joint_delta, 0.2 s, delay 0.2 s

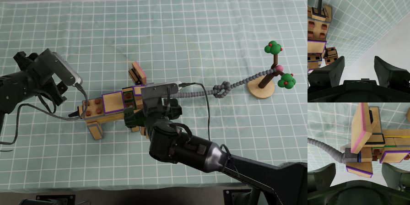R joints 65 88 -71 -38 55 71, 263 -6 198, 64 15 -76, -19 98 3, 88. L joints -9 71 -74 -7 58 47, 325 223 283, 62 -18 -76, 67 63 40, 60. Camera 3 -12 856, 38 -1 -93, -3 -100 0

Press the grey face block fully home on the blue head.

R499509505498505501501 L500500500500500500501
